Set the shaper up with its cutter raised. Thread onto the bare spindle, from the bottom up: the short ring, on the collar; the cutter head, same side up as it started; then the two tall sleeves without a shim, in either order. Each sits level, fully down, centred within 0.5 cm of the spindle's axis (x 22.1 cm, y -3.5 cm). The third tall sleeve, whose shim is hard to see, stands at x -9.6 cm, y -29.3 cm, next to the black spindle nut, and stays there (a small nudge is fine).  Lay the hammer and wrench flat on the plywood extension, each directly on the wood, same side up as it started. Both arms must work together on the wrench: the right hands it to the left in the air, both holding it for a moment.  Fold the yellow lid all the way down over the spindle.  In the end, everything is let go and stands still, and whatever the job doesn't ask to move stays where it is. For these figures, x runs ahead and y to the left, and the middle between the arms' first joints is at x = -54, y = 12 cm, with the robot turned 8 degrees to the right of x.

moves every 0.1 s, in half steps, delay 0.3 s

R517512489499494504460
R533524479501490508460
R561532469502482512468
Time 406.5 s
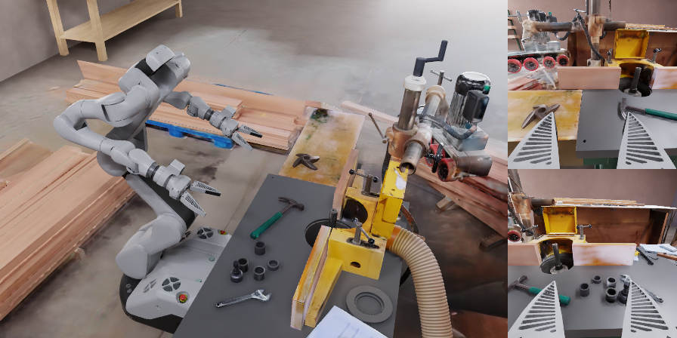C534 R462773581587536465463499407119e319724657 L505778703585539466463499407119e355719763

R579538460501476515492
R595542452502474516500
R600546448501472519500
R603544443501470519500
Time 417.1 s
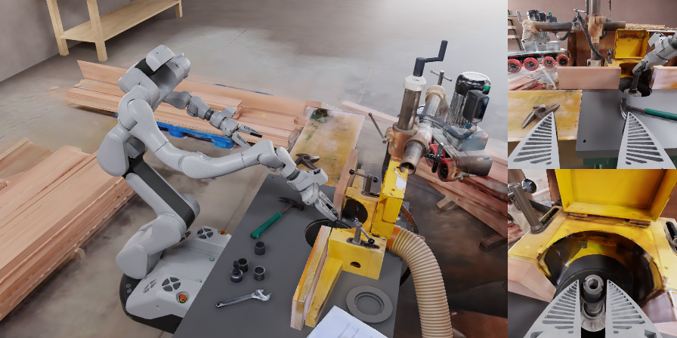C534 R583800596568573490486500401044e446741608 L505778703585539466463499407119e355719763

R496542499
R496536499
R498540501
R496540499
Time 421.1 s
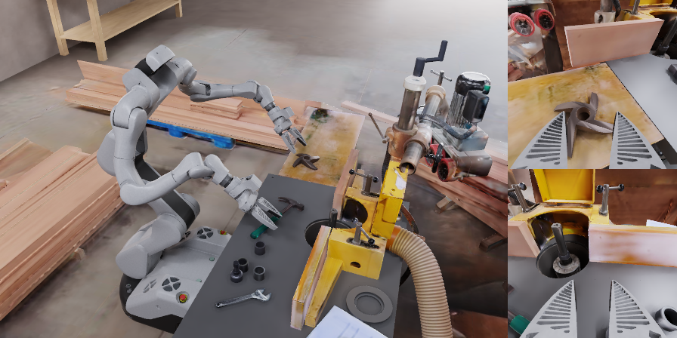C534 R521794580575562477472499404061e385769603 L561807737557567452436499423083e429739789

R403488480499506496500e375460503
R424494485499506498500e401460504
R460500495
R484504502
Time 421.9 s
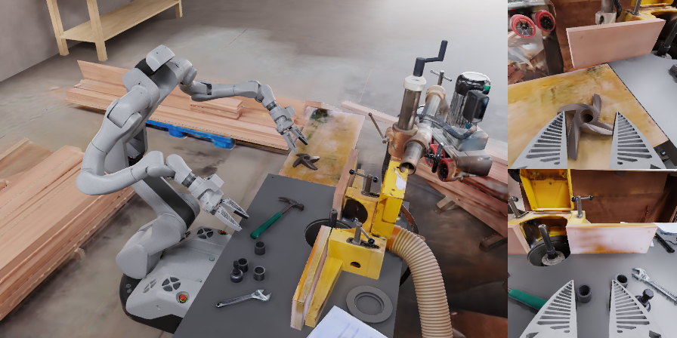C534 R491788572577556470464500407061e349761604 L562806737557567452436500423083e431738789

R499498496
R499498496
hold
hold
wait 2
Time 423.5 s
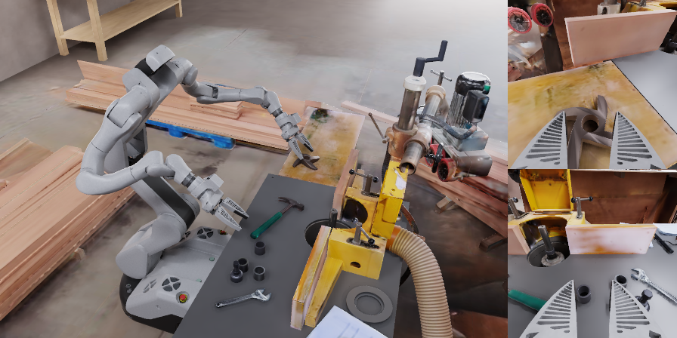C534 R491788571577556470464500407061e348761604 L570815734557567452436500423083e439740785

L501512497
L501512497
L499512498
L499512498
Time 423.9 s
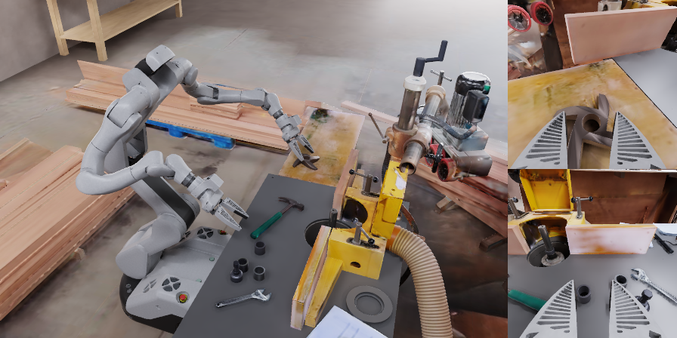C534 R491788571577556470464500407061e348761604 L570817734557567452436500423083e440741784

L499514496
L499508498
L501504497
hold
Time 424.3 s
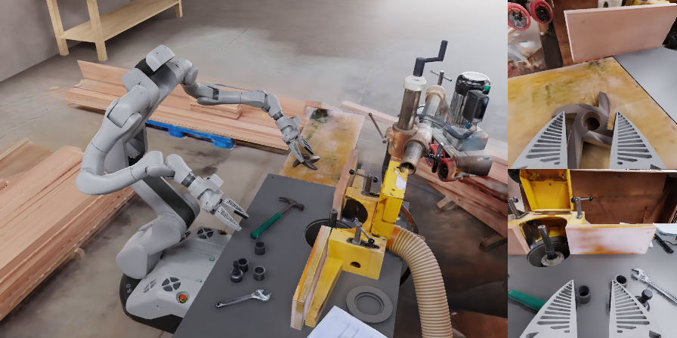C534 R491788571577556470464500407061e348761604 L570819734557567452436500423083e440741784

hold
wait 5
L500500500500502500460
L500500500500502500460
L500498500500500500460
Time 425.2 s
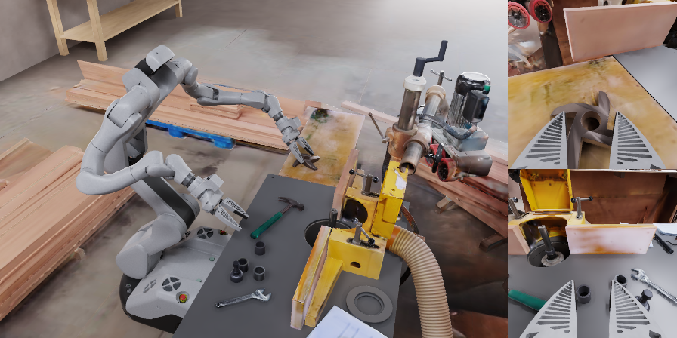C534 R491788571577556470464500407061e348761604 L571820734557567452436500423083e440742784

L500498500500500500460
L500498500500500500460
L500474500
L500448500
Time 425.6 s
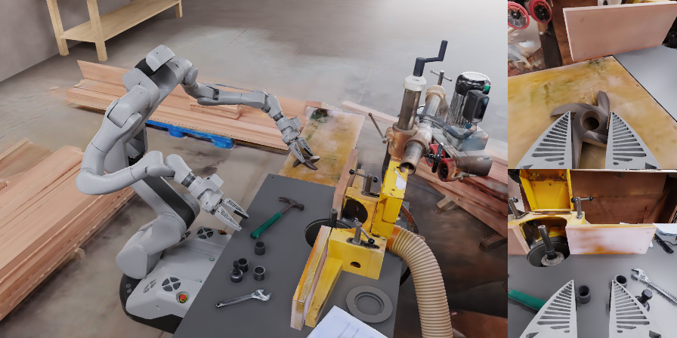C534 R491788571577556470464500407061e348761604 L571820734557567452435500424064e440741784

L503414497
L500400494
L502398487
L499402479
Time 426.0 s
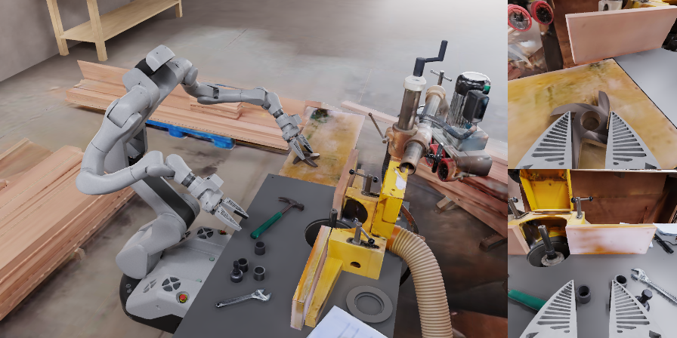C534 R491788571577556470464500407061e348761604 L570814735557568453436500423064e440740785

L497426435
L498450396496500495490
L496466367494502496490
L499470364496500495490
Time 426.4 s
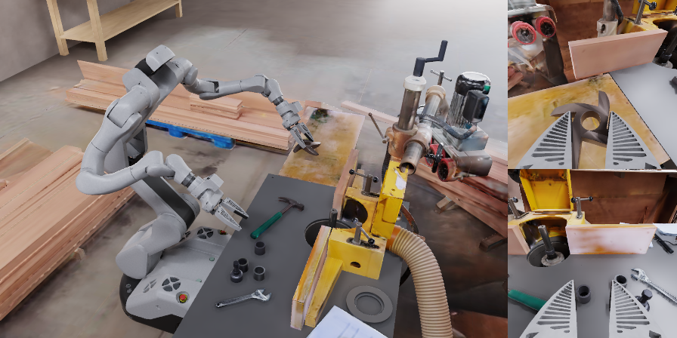C534 R491788571577556470464500407061e348761604 L570797732557568453436500423064e441736787

L498470362494500496490
L500468361493500494490
L500468361493500494490
L501466363495500493490
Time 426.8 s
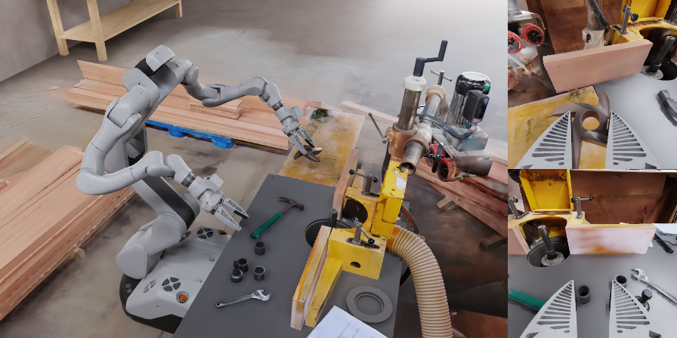C534 R491788571577556470464500407061e348761604 L568793708557567453436500423064e446744780

L502466365495498493490e546534421
L502466365493498494490e546524421
L502468365494500496490
L502470365496500495490
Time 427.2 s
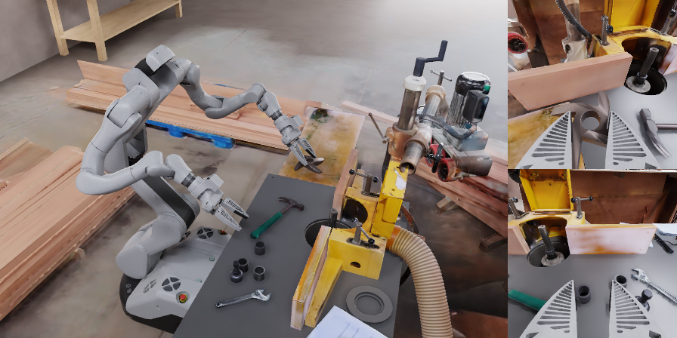C534 R491788571577556470464500407061e348761604 L567790680559565452437500423064e454753765

L502470365496498495490
L502470365494498496490
L498470362492500496490
L500468361494500496490
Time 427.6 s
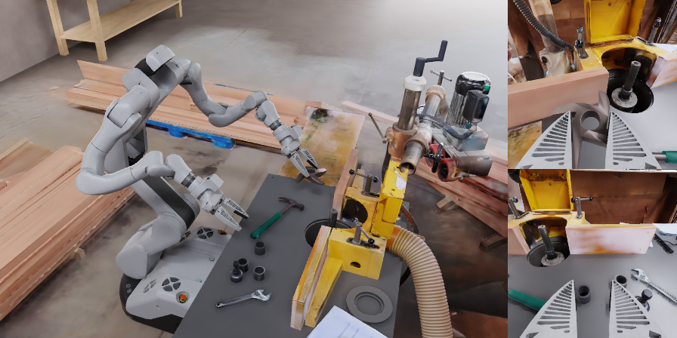C534 R491788571577556470464500407061e348761604 L566787654561563452437501422064e462757749

L502468367494498496490
L500468372494498496490
L500470396494500496490e524480442
L499474417494500496490e524478461
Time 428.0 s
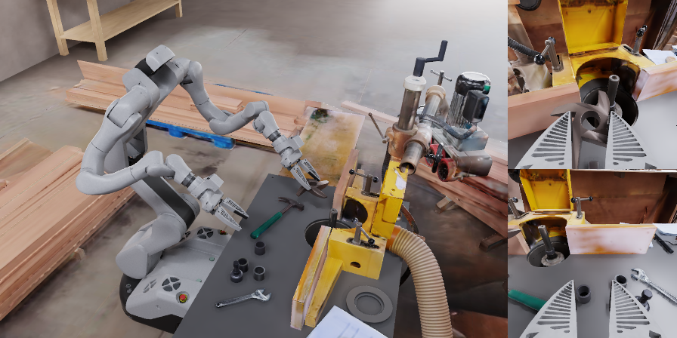C534 R491788571577556470464500407061e348761604 L564785627562561451438501422064e468758730

L510480462
L508484486
L504488492
L502490493
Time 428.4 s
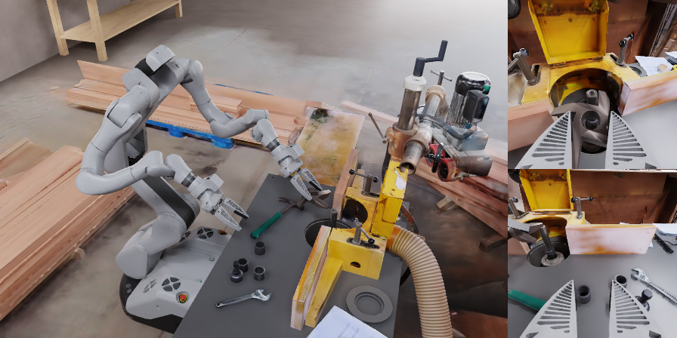C534 R491788571577556470464500407061e348761604 L564783609563559450438501422064e471755718

L502488493
L501492496
L501494497
L499496498
